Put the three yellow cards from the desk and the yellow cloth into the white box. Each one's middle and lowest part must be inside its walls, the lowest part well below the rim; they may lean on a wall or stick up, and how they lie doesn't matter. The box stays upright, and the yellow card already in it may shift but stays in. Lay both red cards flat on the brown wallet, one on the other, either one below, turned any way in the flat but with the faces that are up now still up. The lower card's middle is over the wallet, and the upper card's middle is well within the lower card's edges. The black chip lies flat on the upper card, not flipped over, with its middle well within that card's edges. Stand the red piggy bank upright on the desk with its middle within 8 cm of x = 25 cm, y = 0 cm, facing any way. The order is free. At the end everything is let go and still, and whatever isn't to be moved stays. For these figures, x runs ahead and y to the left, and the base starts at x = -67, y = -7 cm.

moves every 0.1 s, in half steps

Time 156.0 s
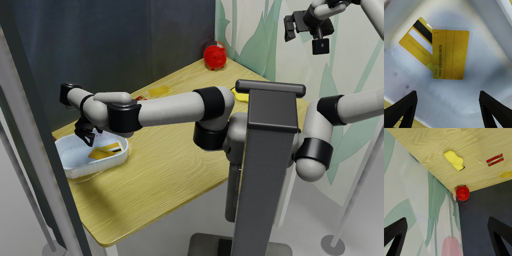C542 R586649519489587548402499479089e639640444 L418738498500600500469500405068e462656436

L539492559502468500500
L536494557500468502500
L534494554500466502500
L536494557502466500500
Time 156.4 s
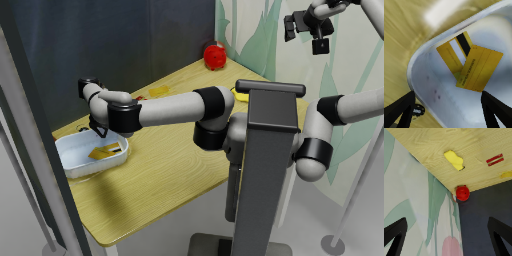C542 R586649519489587548402499479089e639640444 L427737510499600500495500400073e462656436

L536496557500468500500
L539496561500468500500
L543496563502468500500
L541496561502468500500
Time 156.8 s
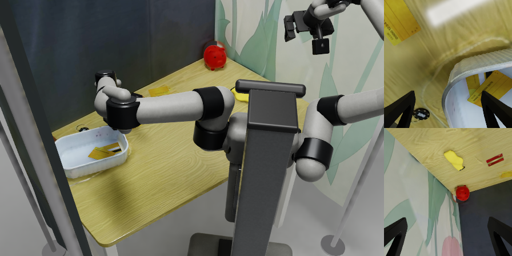C542 R586649519489587548402499479089e639640444 L434737521500600500520500402073e461656440

L541498563500470500500
L543500563500470500500
L545510560500470500500
L543516559500470500500
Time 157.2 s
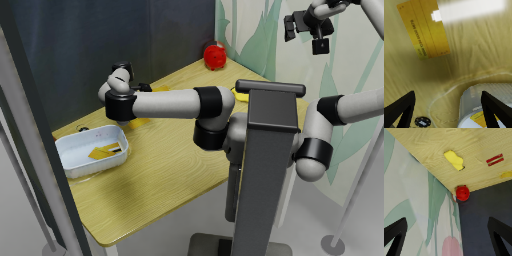C542 R586649519489587548402499479089e639640444 L440738531500600500540500408073e459657447

L541520559500472500500
L541522559502472500500
L523514537502484502500
L514520526500488502500
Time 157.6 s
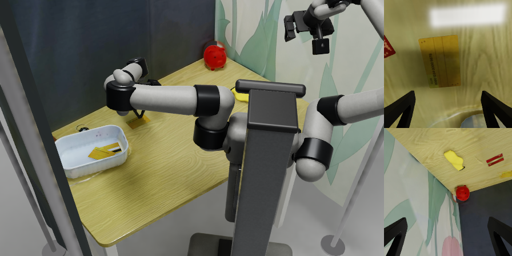C542 R586649519489587548402499479089e639640444 L449742541500600500553500415073e457658459

L505524523500484502500
L512530525500484500500
L510516517500492500500
L497512508
